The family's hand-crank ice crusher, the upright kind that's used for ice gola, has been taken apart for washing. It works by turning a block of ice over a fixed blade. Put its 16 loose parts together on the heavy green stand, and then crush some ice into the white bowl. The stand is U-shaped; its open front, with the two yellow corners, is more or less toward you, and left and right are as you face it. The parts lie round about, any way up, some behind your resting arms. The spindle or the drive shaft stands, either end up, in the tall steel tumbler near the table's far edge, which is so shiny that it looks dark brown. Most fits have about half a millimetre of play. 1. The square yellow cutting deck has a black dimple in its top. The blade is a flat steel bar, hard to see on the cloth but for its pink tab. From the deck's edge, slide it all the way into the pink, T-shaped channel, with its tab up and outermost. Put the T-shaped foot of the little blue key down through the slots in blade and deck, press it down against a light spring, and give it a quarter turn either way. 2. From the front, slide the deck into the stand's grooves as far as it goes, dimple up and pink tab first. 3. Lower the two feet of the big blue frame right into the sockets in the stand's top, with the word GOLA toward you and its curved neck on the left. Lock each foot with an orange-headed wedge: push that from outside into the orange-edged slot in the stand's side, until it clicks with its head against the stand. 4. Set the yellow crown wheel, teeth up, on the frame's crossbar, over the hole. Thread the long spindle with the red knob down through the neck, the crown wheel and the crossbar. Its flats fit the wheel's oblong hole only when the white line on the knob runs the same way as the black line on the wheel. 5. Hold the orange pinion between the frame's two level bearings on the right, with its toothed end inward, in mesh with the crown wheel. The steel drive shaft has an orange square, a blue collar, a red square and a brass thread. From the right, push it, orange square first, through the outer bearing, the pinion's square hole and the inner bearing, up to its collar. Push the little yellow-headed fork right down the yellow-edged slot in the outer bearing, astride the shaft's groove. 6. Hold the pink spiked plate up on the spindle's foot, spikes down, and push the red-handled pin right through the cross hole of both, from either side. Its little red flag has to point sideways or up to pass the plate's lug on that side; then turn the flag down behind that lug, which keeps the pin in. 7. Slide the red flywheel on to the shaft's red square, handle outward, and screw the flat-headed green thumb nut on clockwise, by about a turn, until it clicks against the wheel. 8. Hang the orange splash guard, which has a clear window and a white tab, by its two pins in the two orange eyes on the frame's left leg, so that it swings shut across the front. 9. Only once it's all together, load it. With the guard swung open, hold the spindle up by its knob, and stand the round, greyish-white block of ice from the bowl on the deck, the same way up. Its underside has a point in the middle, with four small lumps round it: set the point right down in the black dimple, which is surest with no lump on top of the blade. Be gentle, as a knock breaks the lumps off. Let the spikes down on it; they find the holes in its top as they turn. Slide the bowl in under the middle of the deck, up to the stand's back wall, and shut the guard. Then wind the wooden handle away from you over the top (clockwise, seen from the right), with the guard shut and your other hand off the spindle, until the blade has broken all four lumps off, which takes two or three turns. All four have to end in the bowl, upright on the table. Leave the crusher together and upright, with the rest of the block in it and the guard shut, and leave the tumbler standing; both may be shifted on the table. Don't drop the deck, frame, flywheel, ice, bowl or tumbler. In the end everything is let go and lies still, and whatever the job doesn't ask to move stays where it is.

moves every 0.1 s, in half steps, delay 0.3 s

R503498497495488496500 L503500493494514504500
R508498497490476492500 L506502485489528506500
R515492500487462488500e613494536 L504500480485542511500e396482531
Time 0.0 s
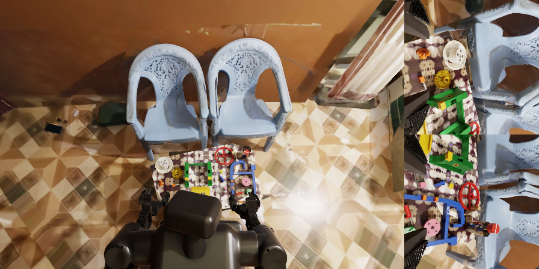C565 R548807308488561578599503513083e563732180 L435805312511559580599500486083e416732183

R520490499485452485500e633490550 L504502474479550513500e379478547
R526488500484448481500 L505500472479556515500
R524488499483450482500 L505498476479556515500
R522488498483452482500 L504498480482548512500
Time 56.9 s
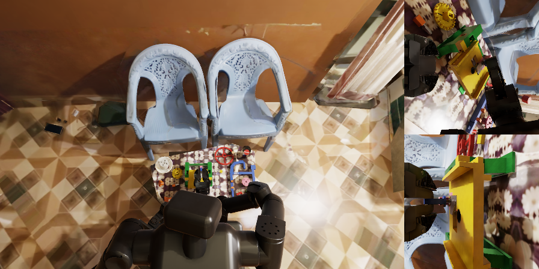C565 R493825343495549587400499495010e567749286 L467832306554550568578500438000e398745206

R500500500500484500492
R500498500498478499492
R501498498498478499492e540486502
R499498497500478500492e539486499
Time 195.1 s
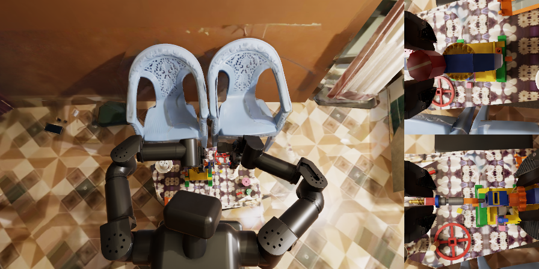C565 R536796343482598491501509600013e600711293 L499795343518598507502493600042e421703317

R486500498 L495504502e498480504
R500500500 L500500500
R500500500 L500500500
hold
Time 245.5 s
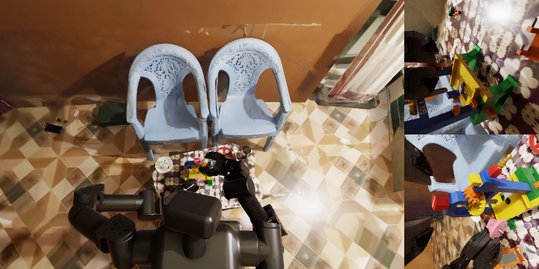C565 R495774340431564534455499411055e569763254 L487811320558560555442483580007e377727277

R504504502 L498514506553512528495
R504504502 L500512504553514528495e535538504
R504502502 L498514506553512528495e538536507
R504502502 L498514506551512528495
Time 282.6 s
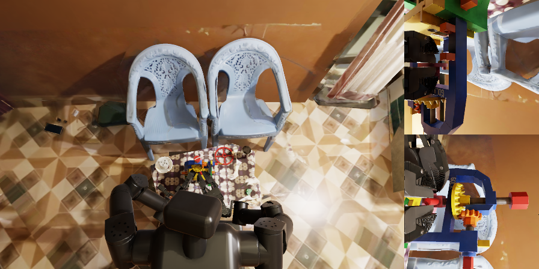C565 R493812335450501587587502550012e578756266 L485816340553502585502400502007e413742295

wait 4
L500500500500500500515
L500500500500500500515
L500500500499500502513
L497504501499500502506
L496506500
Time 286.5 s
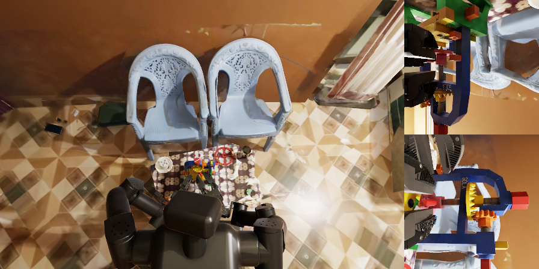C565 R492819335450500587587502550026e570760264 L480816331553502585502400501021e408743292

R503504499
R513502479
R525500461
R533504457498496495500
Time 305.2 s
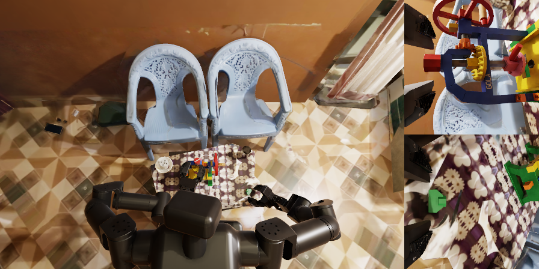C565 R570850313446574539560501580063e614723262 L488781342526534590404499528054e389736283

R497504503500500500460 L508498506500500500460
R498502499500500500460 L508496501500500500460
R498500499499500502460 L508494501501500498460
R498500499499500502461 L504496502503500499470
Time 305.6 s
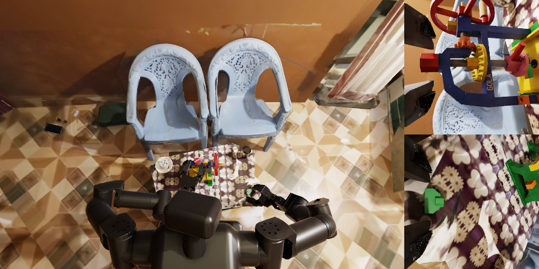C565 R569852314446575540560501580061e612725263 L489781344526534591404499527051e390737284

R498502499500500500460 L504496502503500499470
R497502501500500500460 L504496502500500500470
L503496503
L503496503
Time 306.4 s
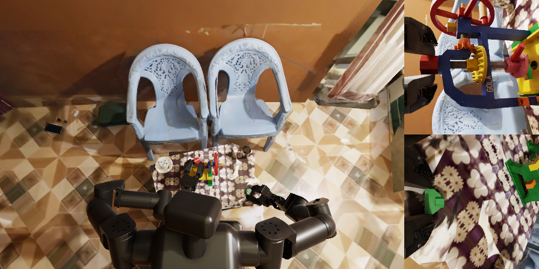C565 R569852314446574539560501580041e612725263 L489781344526534590404499528032e390737284

L504496502
L504496502
L504496502
L502498501
L502498501
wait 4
R501480498
R501462498
R496446509507498499490
R485444515512496496490
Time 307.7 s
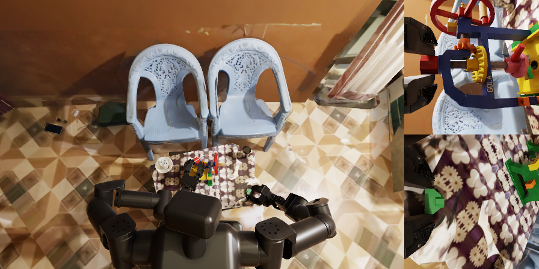C565 R569851314446574539560501580041e612724263 L489781344525534590404499527032e391737284

R470438526526492489490
R458432539537488483490
R442422547546482482490
R439416553552480478490
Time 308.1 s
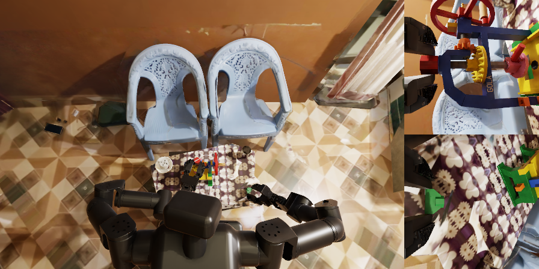C565 R568843315448574543558494581041e616717261 L489781344525534590404499527032e391737284

R437414554555480477490
R434414555555480477490
R437414554553480476490
R437414554553480476490e498506499
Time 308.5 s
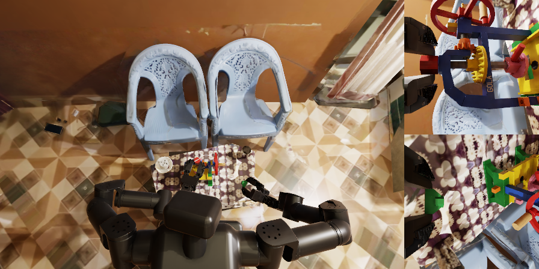C565 R558828324453565560543458580041e619712259 L489781344526534590404499527032e391737284

R435414553554480479490e494514504
R436418551554480479490
R438424546550482477490
R441426545548482479490
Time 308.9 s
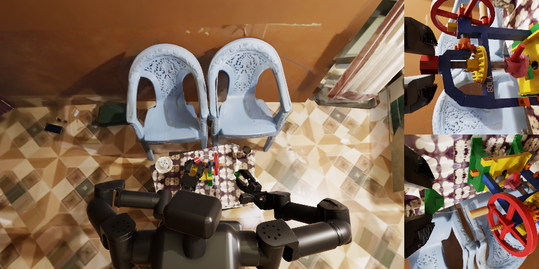C565 R546812335453547575521423561041e618712260 L489781344526534590404499528032e391737284

R456450527531488487490
R475476513513496495490
R483490504
R482492501
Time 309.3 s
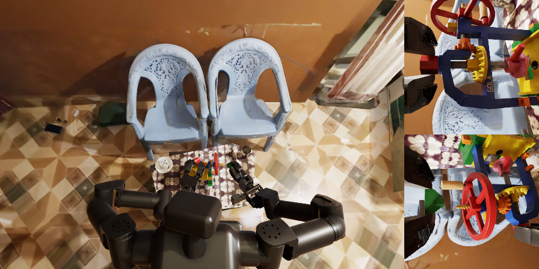C565 R534798344449527581501406533041e616715264 L489781344526534590404499528032e391737284

R488494502
R493496501
R497496501
hold
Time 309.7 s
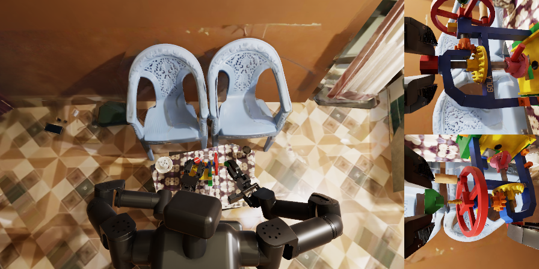C565 R531796345448526582500405530041e615717265 L489781344526534590404499528032e391737284

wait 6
R496500500500496500490
R489500500500494500490
R489502500
R487502499
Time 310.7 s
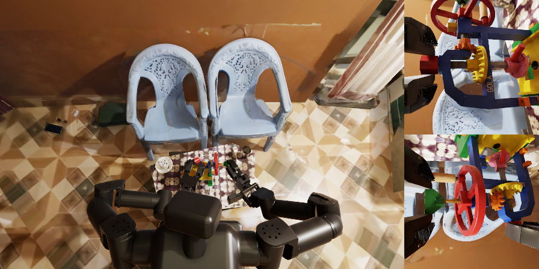C565 R530796345448525581500404529041e615717266 L489781344526534590404499528032e391737284

R487502499
R486500497
R484500496
R484500498
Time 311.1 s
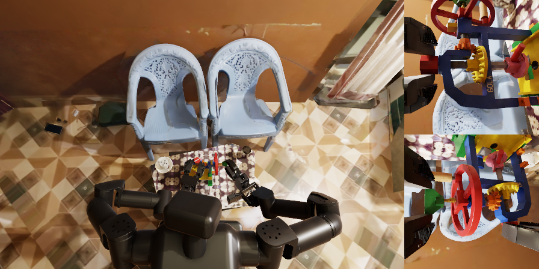C565 R528795345446525580499404529041e615717266 L489781344526534590404499528032e391737284

R484500498
R482500497
R484500498
R486498497
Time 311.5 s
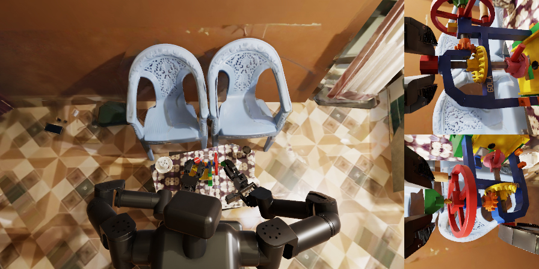C565 R526796345446526580498404529041e614718267 L489781344526534590404499528032e391737284

R496498500
hold
hold
hold
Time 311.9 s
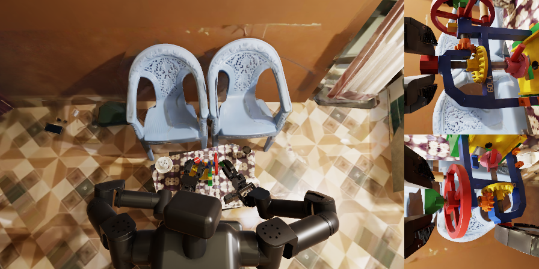C565 R524796345446526580498404529041e614718268 L489781344526534590404499528032e391737284

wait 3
R499500497483500499490
R499500497468500498490
R501498498464500498490
R500498500464500498490
R500498500464500498490
R500498500464500498490
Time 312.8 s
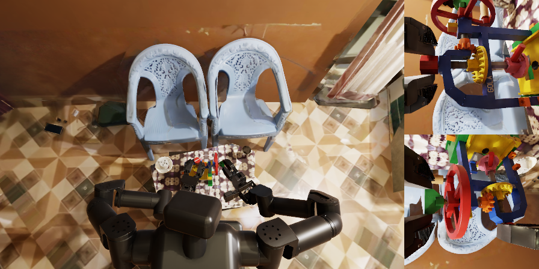C565 R524796345447538576498410543041e615715267 L489781344526534590404499528032e391737284

R500498500466500499490
R500498500466500499490
R500498500463500500490
R500498500463500500490
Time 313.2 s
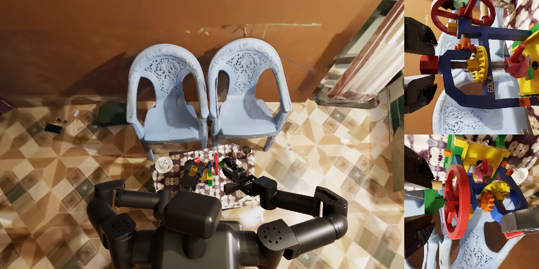C565 R524797345448559561497427568041e617709268 L489781344526534590404499528032e391737284

R500498500464500498490
R500500500464498498490
R499500502464498498490e488504523
R499500502464500498490e486508524
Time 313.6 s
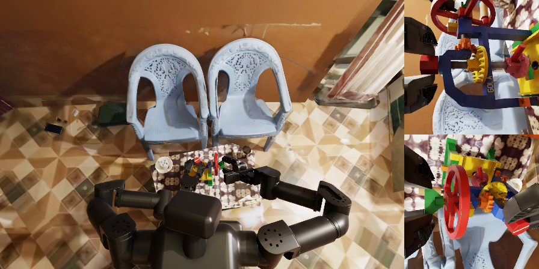C565 R524797344448574543497447585041e616707271 L489781344526534590404499528032e391737284

R500500500463502500490
R500500500463500500490
R500500500464500498490
R500500500464500498490
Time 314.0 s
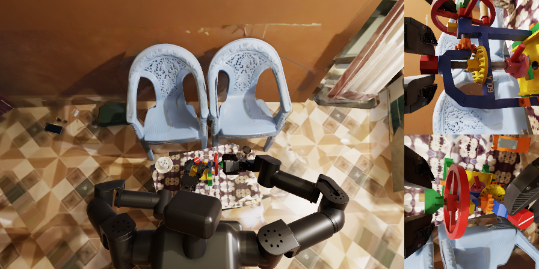C565 R524797344449582525496468595041e614707276 L489781344526534590404499528032e391737284

R500500500463500500490
R502500501463500500490
R503500499461500499490
R501500498462502497490
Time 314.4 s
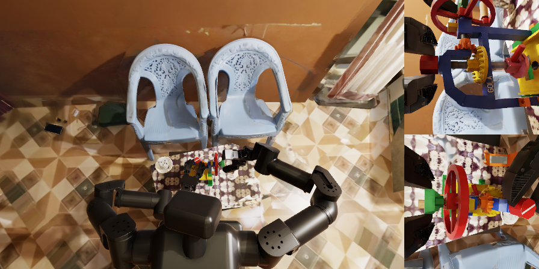C565 R524797343450586503495494600041e609707284 L489781344526534590404499528032e391737284

R501500498462502497490
R501500498461500499490
R501500498461500499490
R501500498461502499490
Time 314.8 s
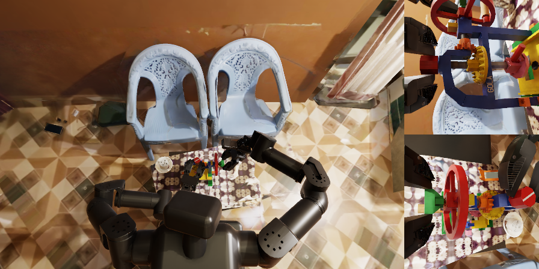C565 R524797343450585480495520598041e601708293 L489781344526534590404499528032e391737284

R501500498477502499490e466518520
R502502501491502501490e490514504
hold
hold
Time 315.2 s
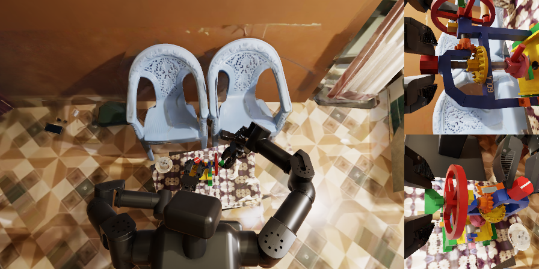C565 R524797343451578460495544590041e591710301 L489781344526534590404499528032e391737284

R500500500
hold
hold
hold
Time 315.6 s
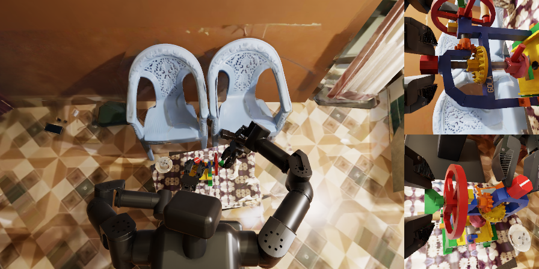C565 R524797343451576458495546589041e590712301 L489781344526534590404499528032e391737284

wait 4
R500500500500500500515
R500500500500500500515
R500500500500500500514
R502500501500500500507
R502500501
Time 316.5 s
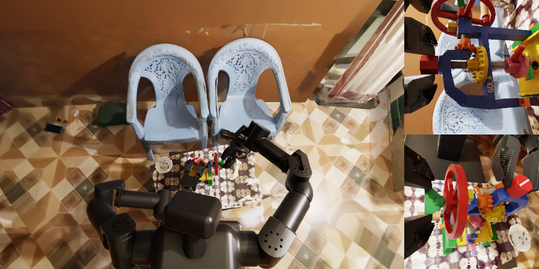C565 R524797343451576458496546589045e590712301 L489781344526534590404499528032e391737284

R502502501
hold
hold
R510486506503500499500
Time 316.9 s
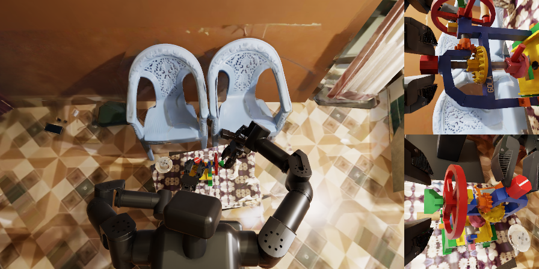C565 R524796343450576458495546589055e590712301 L489781344526534590404499528032e391737284

R520472515504500500500
R528474520524500499500
R529486518541500500500
R524494505553498502493
R517498501561498504493
R511502489561498504494
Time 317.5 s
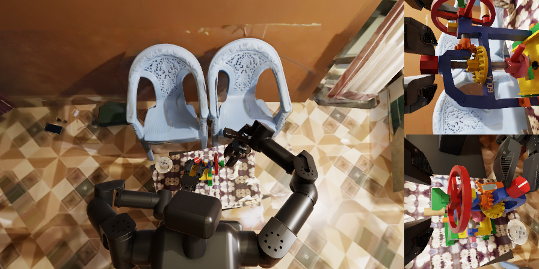C565 R528793346451581467496536593055e595709297 L489781344526534590404499528032e391737284

R505500483561498504500
R498502478562498502500
R494504472560498501500e541502411
R487504464559498503500e531506420
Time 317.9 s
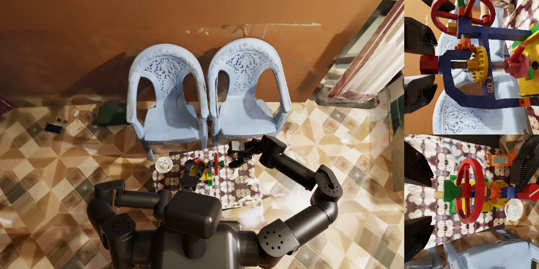C565 R532793349449586506497491600049e611706281 L489781344526534590404499528032e391737284

R487504464559498505500
R486506462559498505494
R488510461559500503494
R490512461549500503491
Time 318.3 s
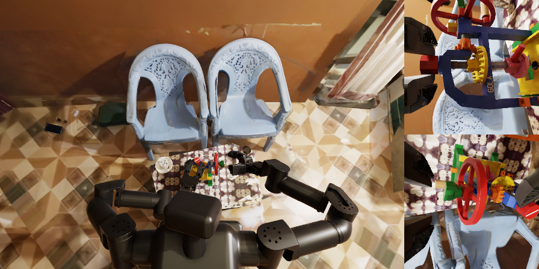C565 R532792347449573545497447584049e618706265 L490781344526534590404499528032e391737284

R493514465540500502494
R496510479530500500494
R499514482520500499500
R500506494511502500500
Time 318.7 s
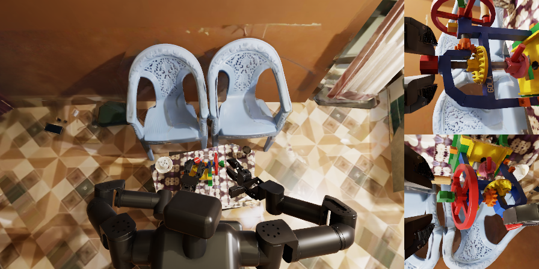C565 R530792342447548570498417555042e620709258 L490781344526534590404499528032e391737284

R502506494
hold
hold
hold
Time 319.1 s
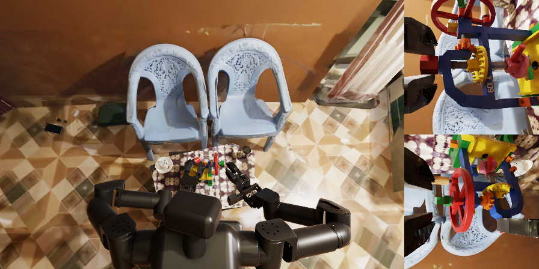C565 R529793340447538576499410544037e619713258 L490781344526534590404499528032e391737284

hold
R494506510
R487512521
R482514529
R482514534503498499500
R484510528
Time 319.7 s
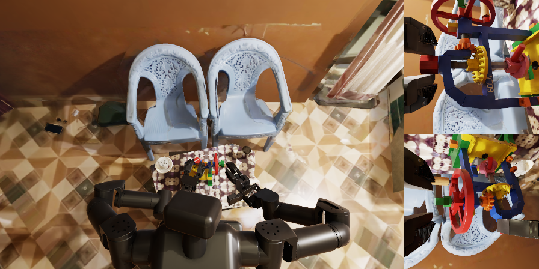C565 R528794340447538576499410544037e618714259 L490781344526534590404499528032e391737284

R490506520
R494502515
R497502512
R499500508500502500464
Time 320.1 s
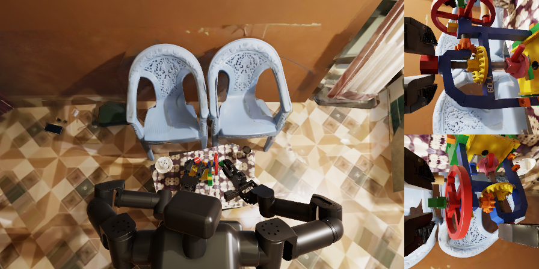C565 R525797345447538576498410543037e615718263 L490781344526534590404499528032e391737284

R498500504500500500464
R497498501500500500472
R497498501500500500487
R497498501500500500487
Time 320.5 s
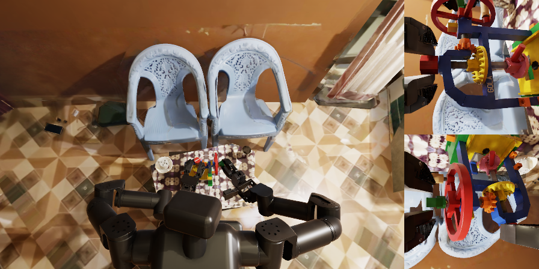C565 R524797347447538576498410543022e615719264 L490781344526534590404499528032e391737284

R497498501500500500487
hold
hold
hold
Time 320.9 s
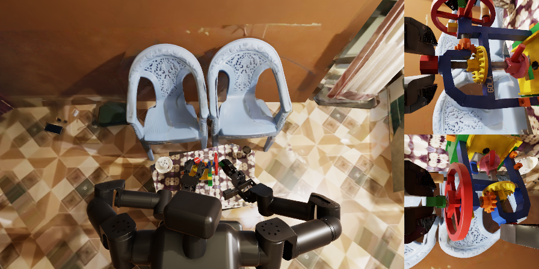C565 R524797347448538576498410543014e615719264 L490781344526534590404499528032e391737284

hold
R498502499485500500490
R500504496469502502490
R500504494462502502490
R500504494463500500490
R502502496461500499490
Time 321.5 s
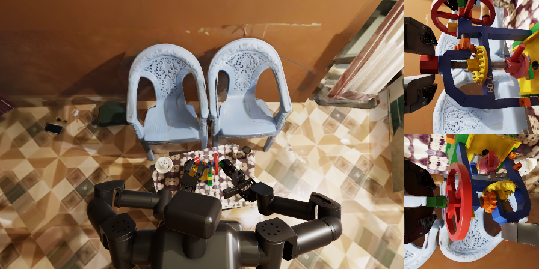C565 R524797347448543574499413550014e615717264 L489781344526534591404499527032e391737284

R502502496461500499490
R500502496464500498490
R502502496464500498490
R500502496461498499490
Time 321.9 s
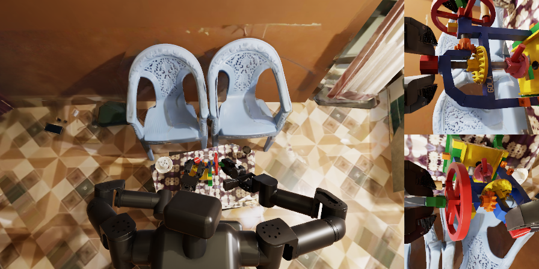C565 R524798346448562559499430572014e616713266 L489781344526534590404499528032e391737284

R500504496461498499490
R499504497461500499490
R499502497461500499490
R502502496461500499490e482514529
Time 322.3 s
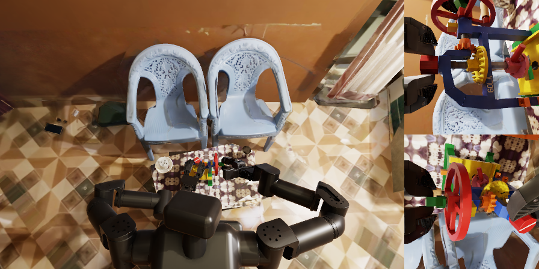C565 R524799345449576540498452588014e615711270 L490781344526534590404499528032e391737284

R502502496464500498490e478516532
R500502496463502500490
R500502496461500499490
R500502496460500498490
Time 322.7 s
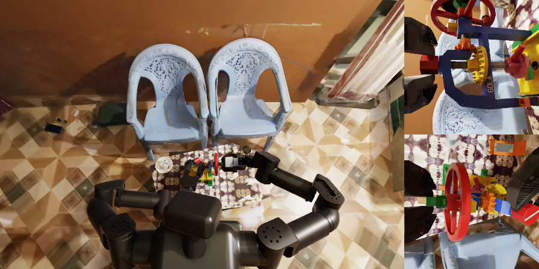C565 R524799344449584517497478598014e611712277 L490781344526534590404499528032e391737284

R500502496461500499490
R500502496461500499490
R502502496461500499490
R502502496460500498490
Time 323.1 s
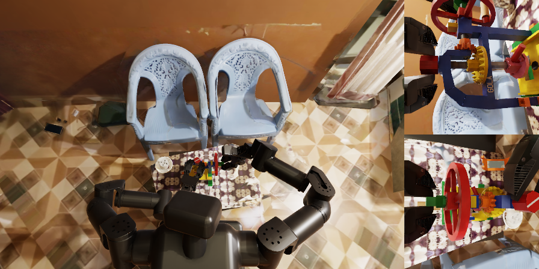C565 R524799343450586494497505600014e605714285 L490781344526534590404499528032e391737284

R502502494460502498490
R502500496461502499490
R502500496461500499490
R502502496477500499490
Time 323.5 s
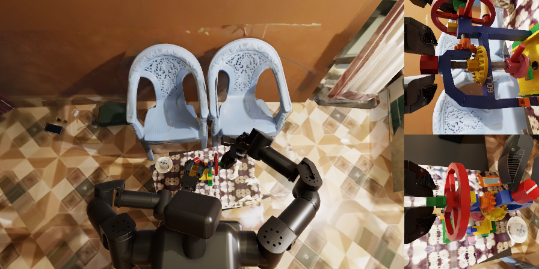C565 R524799342451581467497536593014e595715295 L490781344526534590404499528032e391737284

R503504499492502499490
hold
hold
R500500500
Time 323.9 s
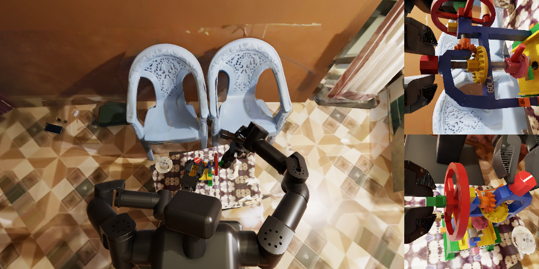C565 R524798341451574455497551586014e588716301 L490781344526534590404499528032e391737284

hold
hold
hold
hold
hold
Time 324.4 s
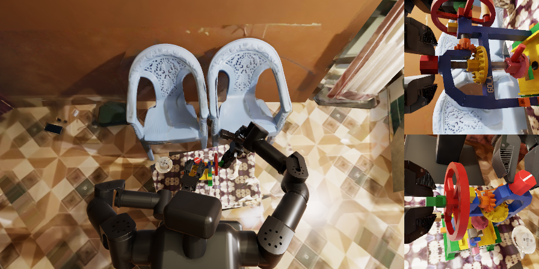C565 R524798341451574454498551586014e587716301 L490781344526534590404499528032e391737284

hold
hold
R500500500500500500515
R500500500500500500515
R500500500500500500514
R502500501502500501507
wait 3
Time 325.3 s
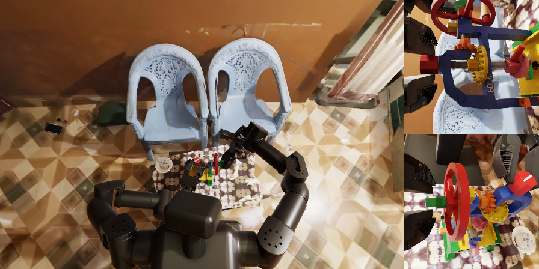C565 R524799341451574454498551586027e587716301 L490781344526534590404499528032e391737284

hold
R511486509
R520472519504500502500
R523474518526500506500
R518484509546498510500
